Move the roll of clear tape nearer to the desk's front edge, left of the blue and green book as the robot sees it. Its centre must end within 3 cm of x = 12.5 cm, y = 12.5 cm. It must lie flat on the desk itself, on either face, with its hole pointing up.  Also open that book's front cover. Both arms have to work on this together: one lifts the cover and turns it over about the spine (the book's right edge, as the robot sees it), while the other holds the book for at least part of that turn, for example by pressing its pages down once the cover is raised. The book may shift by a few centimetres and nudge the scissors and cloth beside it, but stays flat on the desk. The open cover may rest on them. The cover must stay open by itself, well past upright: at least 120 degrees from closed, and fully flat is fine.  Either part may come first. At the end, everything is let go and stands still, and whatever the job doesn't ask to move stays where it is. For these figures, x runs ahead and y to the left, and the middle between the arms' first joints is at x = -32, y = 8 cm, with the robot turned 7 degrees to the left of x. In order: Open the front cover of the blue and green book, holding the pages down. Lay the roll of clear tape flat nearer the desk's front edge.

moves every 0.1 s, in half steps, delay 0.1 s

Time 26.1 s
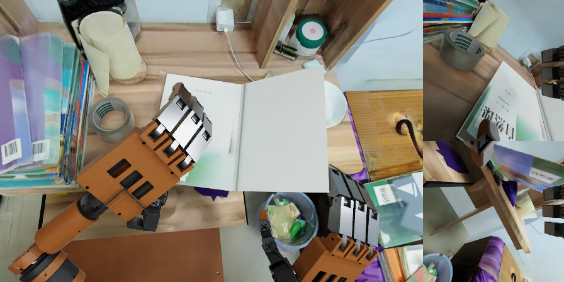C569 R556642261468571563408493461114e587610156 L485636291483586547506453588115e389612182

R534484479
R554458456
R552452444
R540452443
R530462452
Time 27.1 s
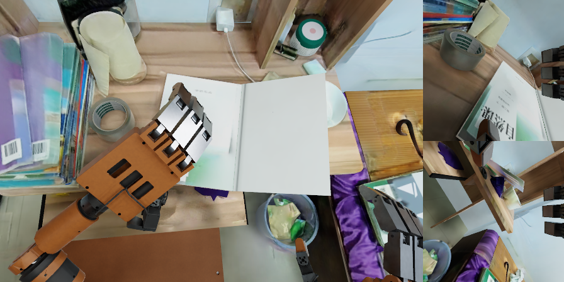C569 R570630246468571563408493462114e603599148 L485636291483586547506453588115e387612184

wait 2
L484484521491504513482
L471468542482508527482
L458458557483508535486
L457454559485508535480
L457452563487508535487
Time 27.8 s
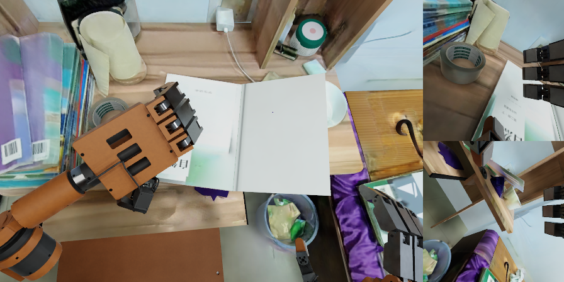C569 R570630246468571563408493462114e603599148 L480632297470589535519469593076e372606205

L455454565487510533481
L457456559494516532489
L464458553498522530485
L468462546500526526500
L470460546504530526500
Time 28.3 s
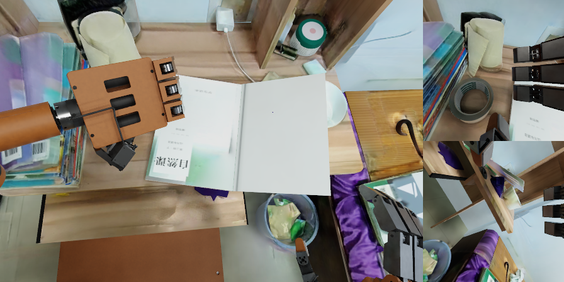C569 R570630246468571563408493462114e603599148 L468622312449579534541487590043e357564246

L475464542504532526500
L473466540504532526500
L473468536498530528500e546502500
L473464534495528538500e576504500
L467482534499518534500e564502499
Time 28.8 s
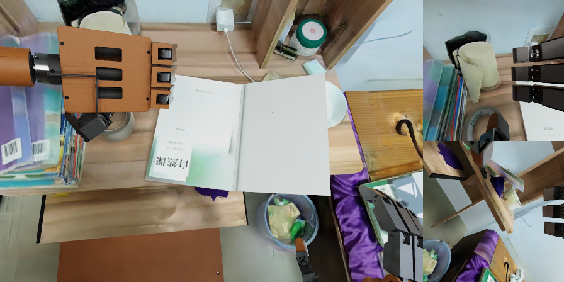C569 R570630246468571563408493462114e603599148 L464613321449569551565492576044e361551250

L471504514498508522500e532500498
L492504501500502506500
hold
hold
hold
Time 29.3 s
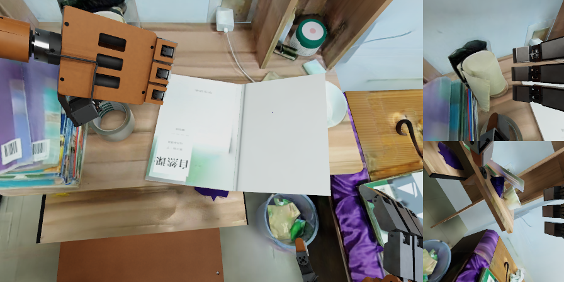C569 R570630246468571563408493462114e603599148 L460613324444564553568499574044e368551250

hold
L500512498
L500524496
L500530494
L500528494
L500528496e505534490
L500528496e507538488
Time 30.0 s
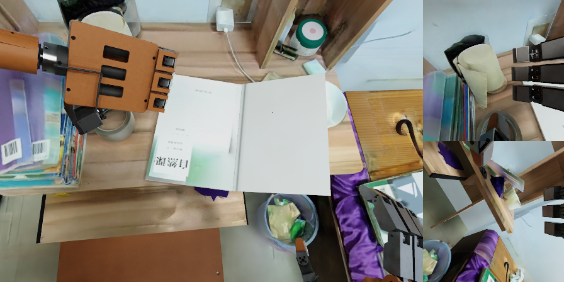C569 R570630246468571563408493462114e603599148 L461618323445565552568498574044e368554250

L498532496
L500526494
L500524496
L500526498
L500528496
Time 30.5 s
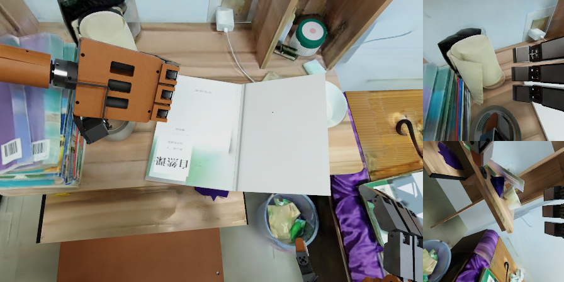C569 R570630246468571563408493462114e603599148 L461626321445565553568499573044e369562247

L500528496
L500530498e513530487
L500530498e513530487
L498532496
L500524496
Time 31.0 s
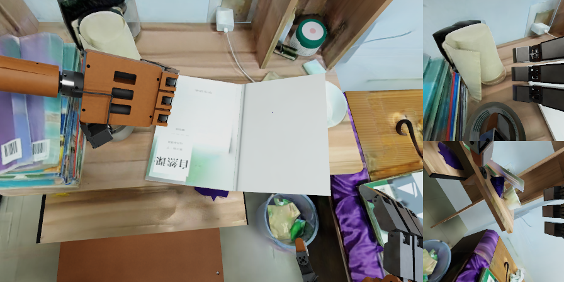C569 R570630246468571563408493462114e603599148 L461632322445565553568498574044e371567245

L500522498
L500524500
L500526498
L502516498
L502510500
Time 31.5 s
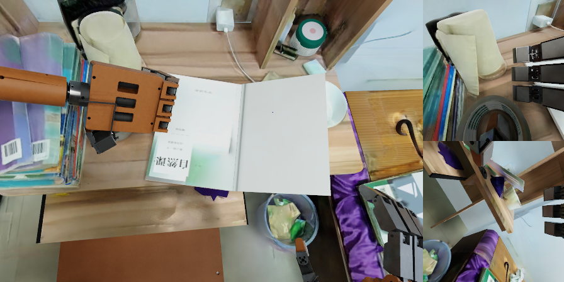C569 R570630246468571563408493462114e603599148 L460639321444564553568498574044e373569244

L500510500
L500508500500502502460e506512494
L500504500500502502460e506510494
hold
hold
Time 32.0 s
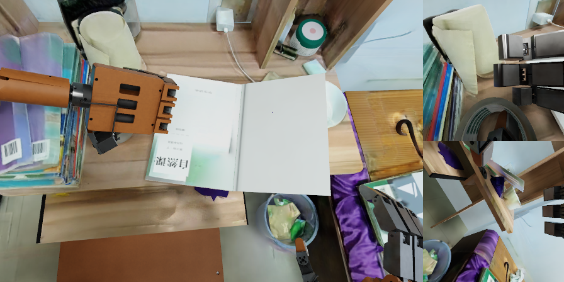C569 R570630246468571563408493462114e603599148 L460640321444564553568499573000e375571243

hold
L500492500
L500486500
L502474474
L506464448
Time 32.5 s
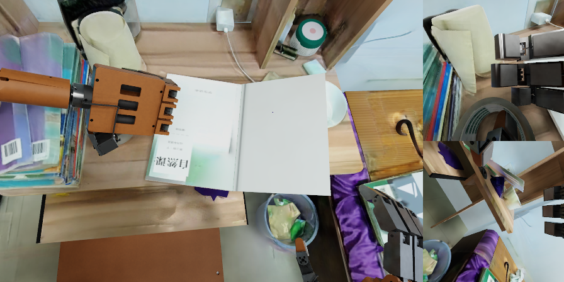C569 R570630246468571563408493462114e603599148 L461639319445565552568499573000e374571243

L503478466
L498496494
hold
hold
hold
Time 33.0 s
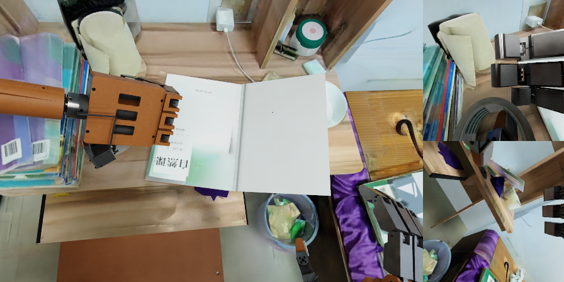C569 R570630246468571563408493462114e603599148 L462635313445565553569500572000e367572243

L501502488
L502506476
L504508472
L504506478
L502506478502498498500
L502508474e485518489
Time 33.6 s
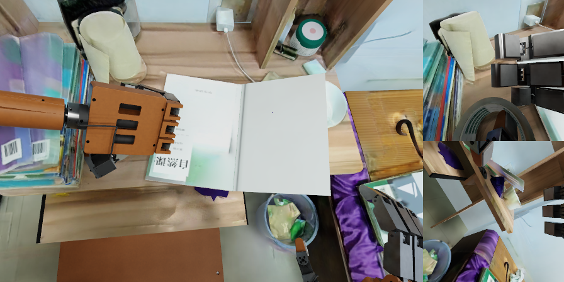C569 R570630246468571563408493462114e603599148 L463636309445564553569499573000e364573243

L502510472
L502508478
L504506480
L504510476
L501508482
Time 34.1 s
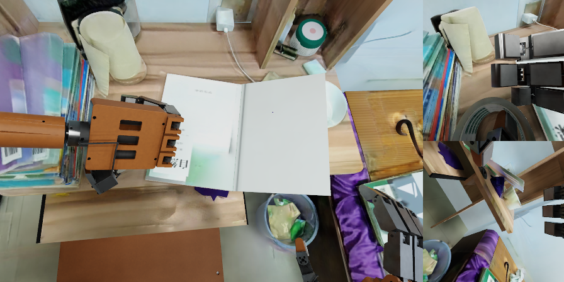C569 R570630246468571563408493462114e603599148 L464638302445564553568498573000e361576241

L501508488
L501510490
L500510494
L500510498
L500506500498500500535
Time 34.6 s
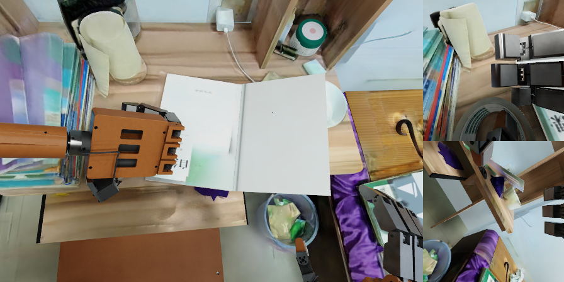C569 R570630246468571563408493462114e603599148 L464640299445564553568498573000e360577240

L500502498498500500535
L500500500500500500514
hold
hold
hold
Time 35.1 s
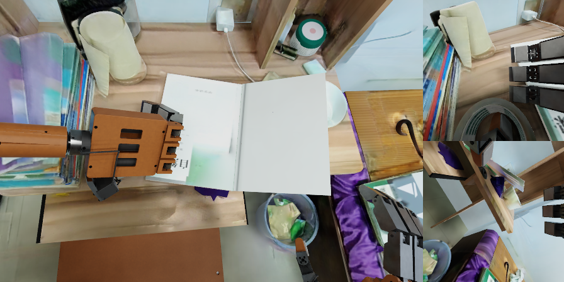C569 R570630246468571563408493462114e603599148 L464641300445564553568498573036e360577240

hold
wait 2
L500486498
L500472496
L500446496500500500508e487480511
L500426496502500500508e485470517
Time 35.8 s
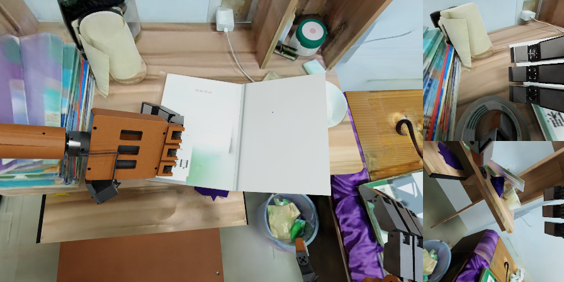C569 R570630246468571563408493462114e603599148 L464636297445566551568500573044e359576241

L498452502
L498486504
hold
hold
hold
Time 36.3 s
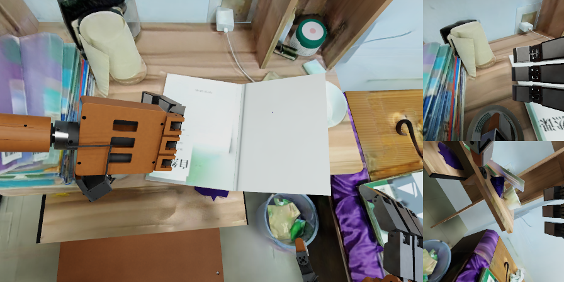C569 R570630246468571563408493462114e603599148 L464628299445564553568497573044e357571243

hold
L505456482498500500526
L509414467498502500526
L505400458502502502536
L508404448502500500527e491464513
L504446470504502500509e498494502
L500486498
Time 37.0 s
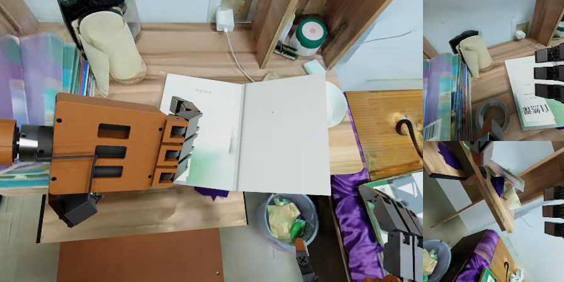C569 R570630246468571563408493462114e603599148 L466609288446566552568498573098e354562247

hold
hold
hold
hold
hold
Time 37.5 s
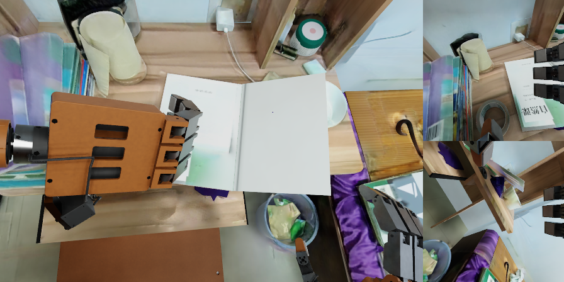C569 R570630246468571563408493462114e603599148 L466608288445565553569498573097e354562247

hold
hold
hold
hold
hold
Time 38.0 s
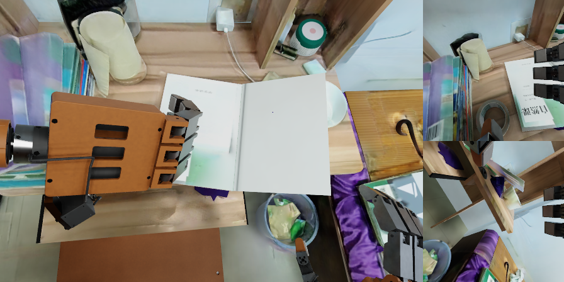C569 R570630246468571563408493462114e603599148 L466608288445565553569498573097e354562247

hold
hold
hold
hold
hold
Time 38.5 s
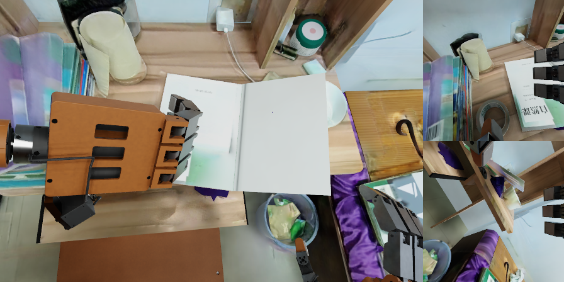C569 R570630246468571563408493462114e603599148 L466608288445565553569498573097e354562247

done
